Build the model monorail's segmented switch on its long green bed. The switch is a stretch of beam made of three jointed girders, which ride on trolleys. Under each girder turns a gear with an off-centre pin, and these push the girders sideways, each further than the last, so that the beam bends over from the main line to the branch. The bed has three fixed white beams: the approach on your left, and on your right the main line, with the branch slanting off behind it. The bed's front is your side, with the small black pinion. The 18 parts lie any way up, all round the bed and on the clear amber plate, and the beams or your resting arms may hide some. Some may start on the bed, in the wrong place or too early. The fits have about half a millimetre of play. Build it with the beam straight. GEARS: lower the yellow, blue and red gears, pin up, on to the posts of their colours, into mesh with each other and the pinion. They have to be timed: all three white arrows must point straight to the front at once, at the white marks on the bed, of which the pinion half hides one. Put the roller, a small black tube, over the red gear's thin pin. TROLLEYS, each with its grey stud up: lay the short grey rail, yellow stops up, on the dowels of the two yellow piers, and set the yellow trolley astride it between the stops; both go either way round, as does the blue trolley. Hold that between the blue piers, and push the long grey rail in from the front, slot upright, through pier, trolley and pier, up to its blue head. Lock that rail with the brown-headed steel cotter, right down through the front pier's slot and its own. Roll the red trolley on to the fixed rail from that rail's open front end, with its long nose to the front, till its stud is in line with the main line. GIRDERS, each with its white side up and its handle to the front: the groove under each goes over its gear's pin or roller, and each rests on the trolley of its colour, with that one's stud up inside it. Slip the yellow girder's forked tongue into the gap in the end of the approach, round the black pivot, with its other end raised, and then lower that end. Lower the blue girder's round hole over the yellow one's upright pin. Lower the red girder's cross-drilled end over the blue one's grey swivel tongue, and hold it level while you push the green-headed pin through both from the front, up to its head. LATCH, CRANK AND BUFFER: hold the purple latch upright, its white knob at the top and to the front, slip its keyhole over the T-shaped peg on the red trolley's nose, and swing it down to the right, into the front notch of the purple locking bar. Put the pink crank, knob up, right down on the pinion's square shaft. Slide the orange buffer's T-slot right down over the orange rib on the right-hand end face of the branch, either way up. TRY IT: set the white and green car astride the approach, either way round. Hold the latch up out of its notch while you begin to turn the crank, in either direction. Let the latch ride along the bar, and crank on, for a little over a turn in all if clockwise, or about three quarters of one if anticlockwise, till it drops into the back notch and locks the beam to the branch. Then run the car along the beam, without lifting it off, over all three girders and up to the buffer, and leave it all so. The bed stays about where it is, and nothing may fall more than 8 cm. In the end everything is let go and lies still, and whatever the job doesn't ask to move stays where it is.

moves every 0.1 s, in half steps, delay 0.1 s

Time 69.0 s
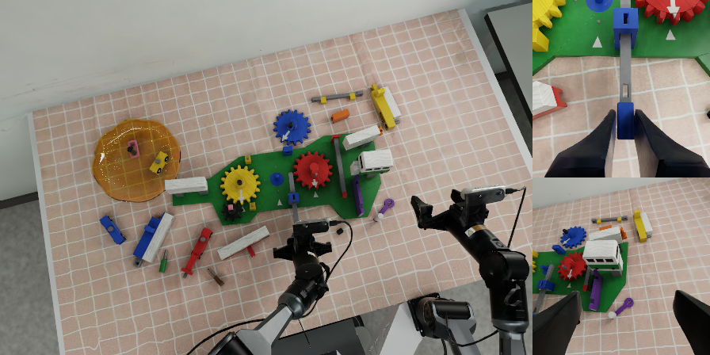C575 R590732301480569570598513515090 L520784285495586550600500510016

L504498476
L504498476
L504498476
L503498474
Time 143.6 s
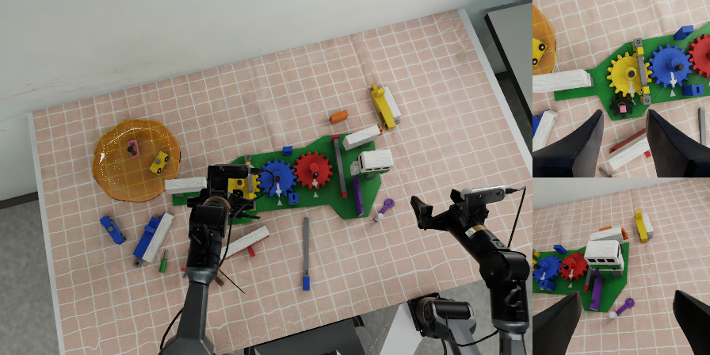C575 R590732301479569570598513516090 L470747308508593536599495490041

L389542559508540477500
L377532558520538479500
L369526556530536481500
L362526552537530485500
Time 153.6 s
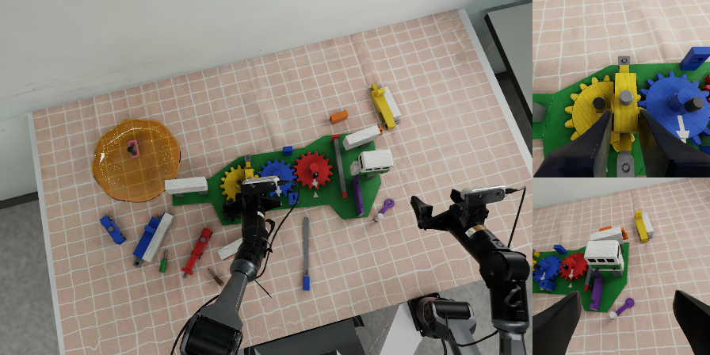C575 R590732301479569570598513516090 L488778318493570571600501510025

hold
hold
hold
L500506500
L498512499
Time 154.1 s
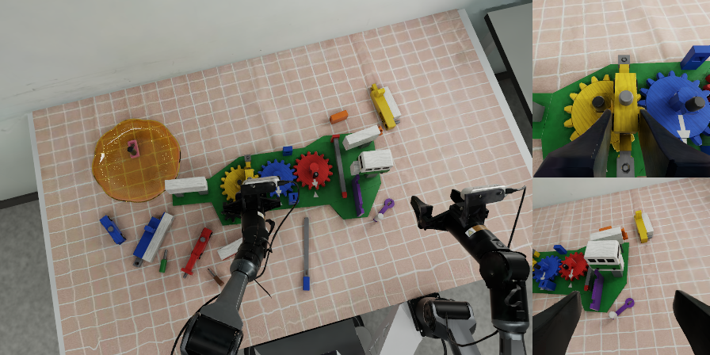C575 R590732301479569570598513516090 L488778318493570571600501510025

L498516499
L498516499
L498514501
L498512501
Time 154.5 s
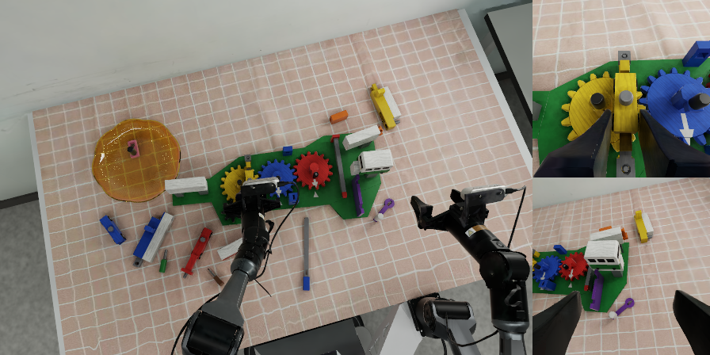C575 R590732301479569570598513516090 L488780318493570571600501510025

L498510499
L496508499
L496504499
hold
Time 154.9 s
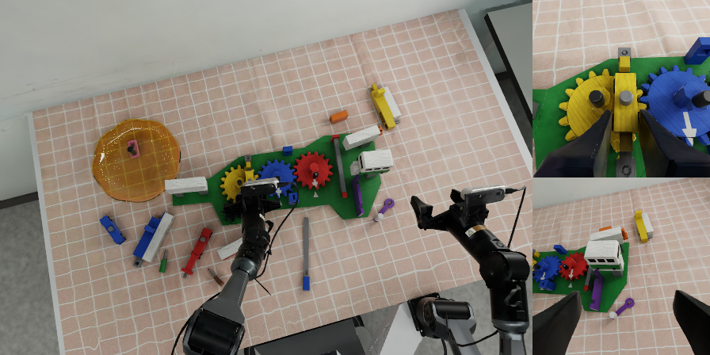C575 R590732301479569570598513516090 L488782318493570571600500510025

hold
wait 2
L498502499500498500518
L498502499500498500518
L498502499499500502514
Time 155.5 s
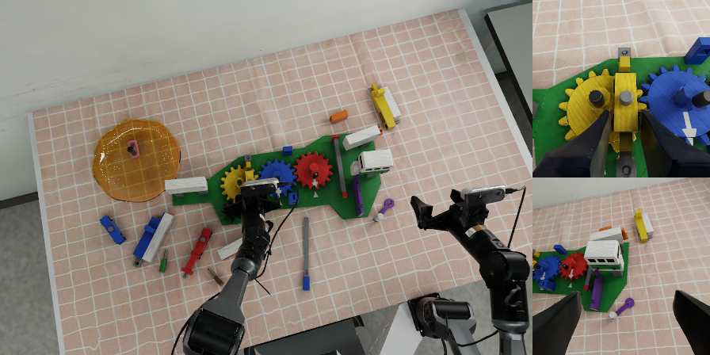C575 R590732301479569570598513516090 L488782318493570571600500510034

hold
hold
hold
hold
hold
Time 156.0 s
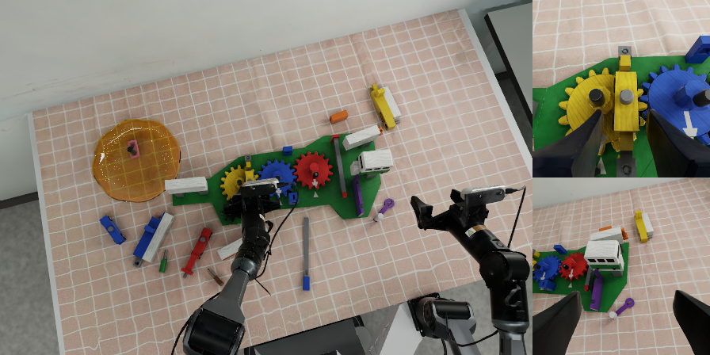C575 R590732301479569570598513516090 L488782318493571570600500510042

hold
L501478488
L505456474501500498500
L482422476504494501500
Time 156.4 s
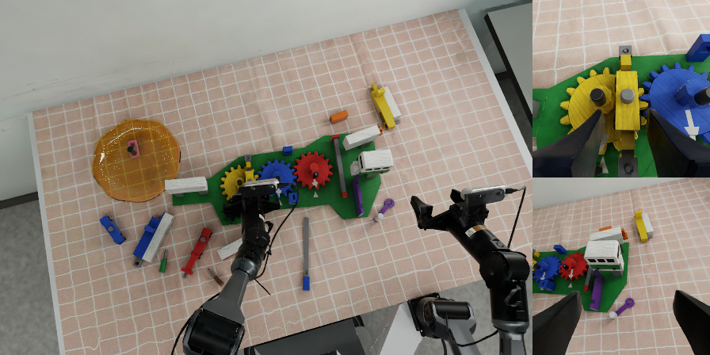C575 R590732301479569570598513516090 L487781317492571570600502509042

L458394487509486506500
L425380494509478511505
L404372495507470512505
L390370487499468510500
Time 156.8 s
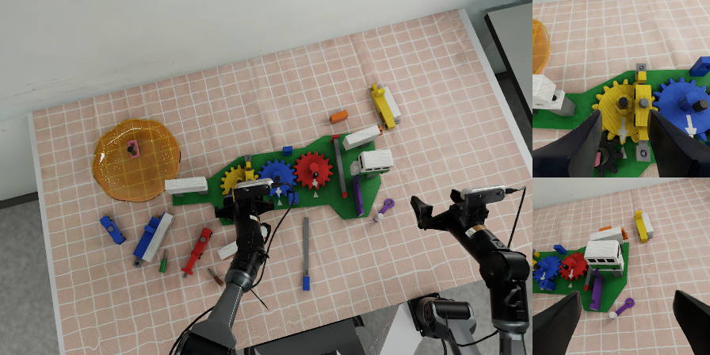C575 R590732301479569570598513516090 L478764315481568571598507519046

L385376475492468508500
L383400458479474502500
L380420445470478496500
L374472451464480488500
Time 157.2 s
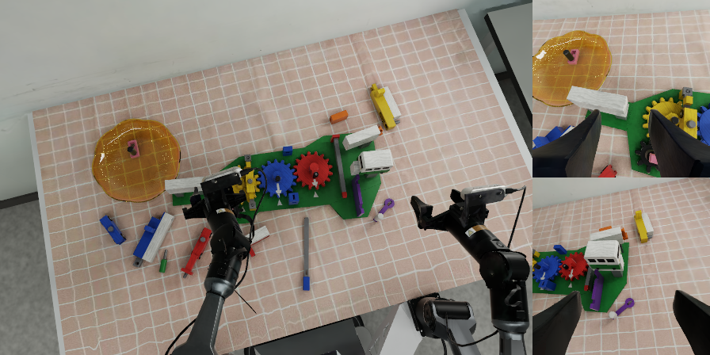C575 R590732301479569570598513516090 L457748309466574558592514536046

L369512463463484482500
L372550476468484479500
L374574484472484480500
L378582486479482480500
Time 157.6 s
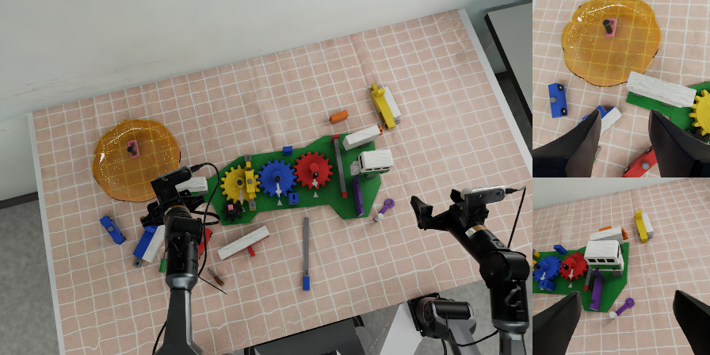C575 R590732301479569570598513516090 L437752303468586539590513542046

L376582485484482481500
L381576480491482481500
L383570479495482482500
L396558480500484485500
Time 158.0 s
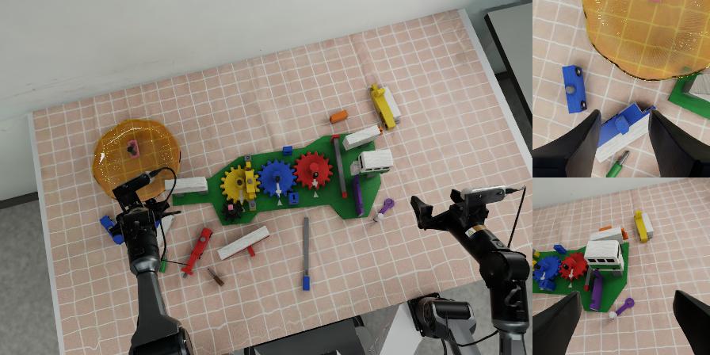C575 R590732301479569570598513516090 L415769296477595522585509552046

L406550481501484488500
L421540485505486491500
L431532488506488491500
L444522491508490494500
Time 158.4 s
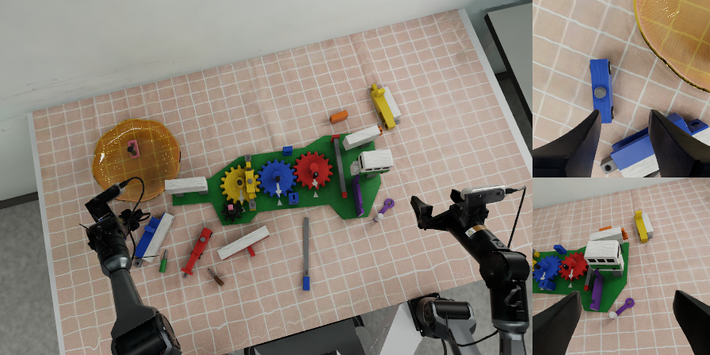C575 R590732301479569570598513516090 L402779290483597517580504560046

L454514496507492498500
L470502504508496500500
L480496511508498502500
L488490515507500504500
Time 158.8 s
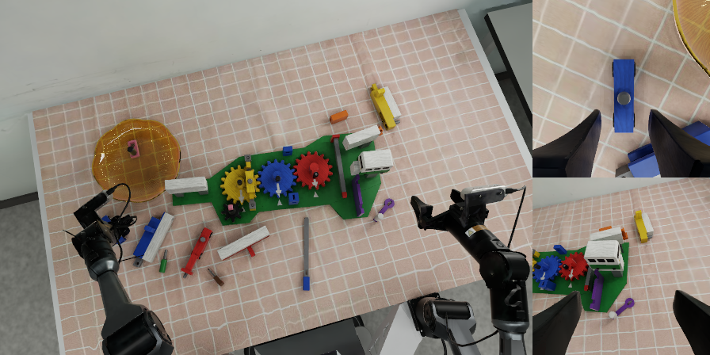C575 R590732301479569570598513516090 L397782288486598516578501562046

L490490516507500504500
L490490516507498504500
L490490514507498504500
L491492512505500503500
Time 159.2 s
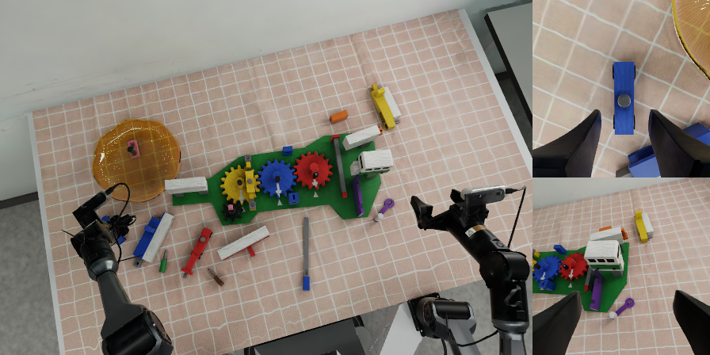C575 R590732301479569570598513516090 L397781289485597517578501562046

L494494507
L497496503
hold
hold
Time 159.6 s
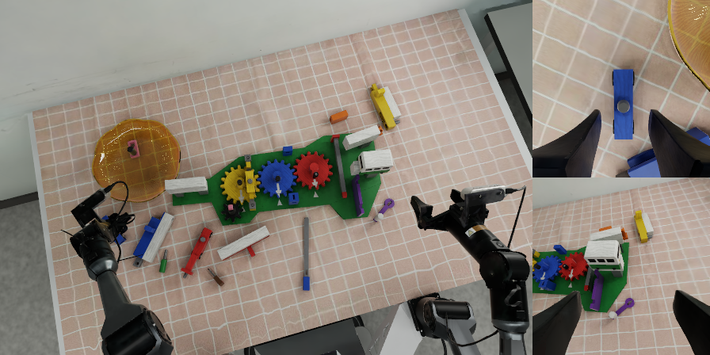C575 R590732301479569570598513516090 L396781290484597519578501562046

hold
L493516502502498501500
L489530503
L488540505
L493546504
L498540501
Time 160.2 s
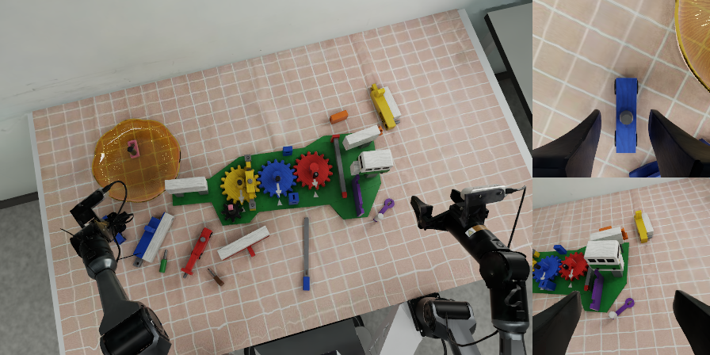C575 R590732301479569570598513516090 L394784291483596521578500563046

L498534499
L501524498
L501520496
L503514495
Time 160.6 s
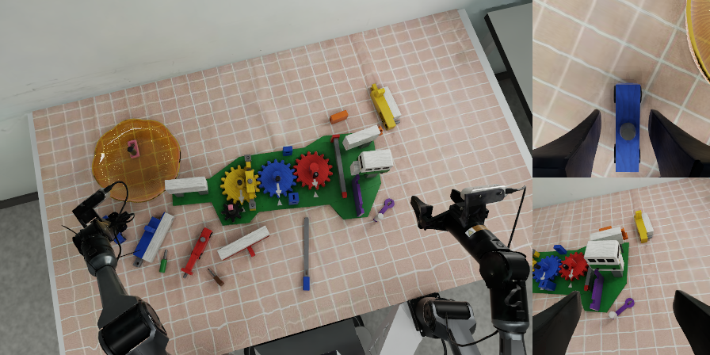C575 R590732301479569570598513516090 L393789292483596521578500563046

L503510495
L506508493
L506508493
L506508493
L506508493
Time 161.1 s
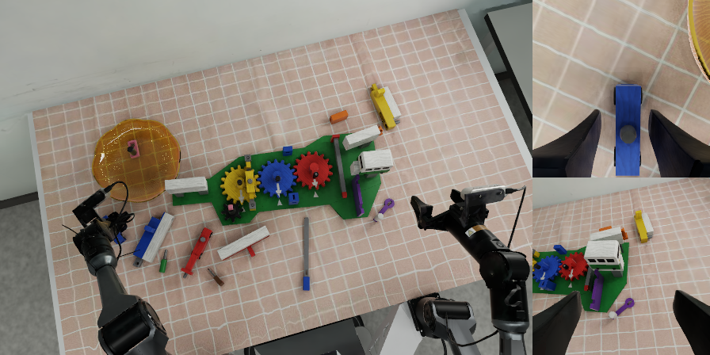C575 R590732301479569570598513516090 L393789292483596521578500563046

L503506495498500499460
L503504497500500500460
L501502498500500500468
L500500500499500502479
